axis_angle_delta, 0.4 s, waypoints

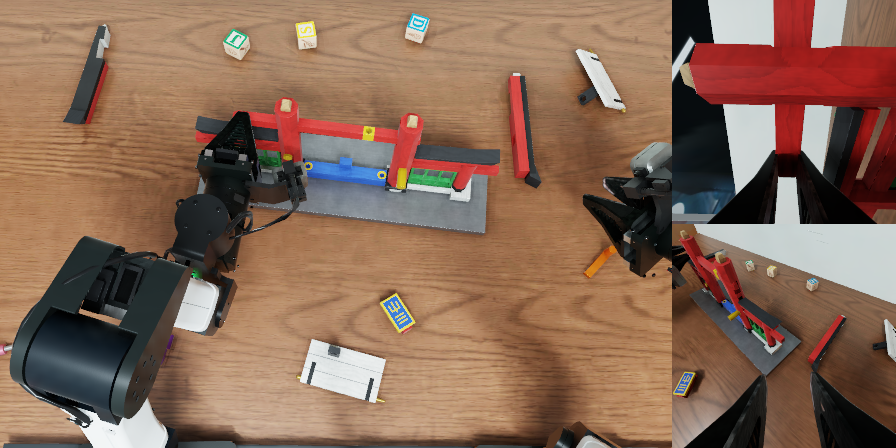R 307 -277 219, 67 56 -49, 64 -77 1, 34. L 425 151 158, 99 -13 0, 0 0 -100, 16. Camera 31 37 885, 33 -1 -94, 1 -100 1

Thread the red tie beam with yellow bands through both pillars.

right position: 0.0 0.0 0.1; rotation: -0.50 0.85 0.14 0.3; gripper: 3.5
left position: -0.3 -1.9 -0.4; rotation: 0.71 0.39 -0.59 0.8; gripper: 1.2
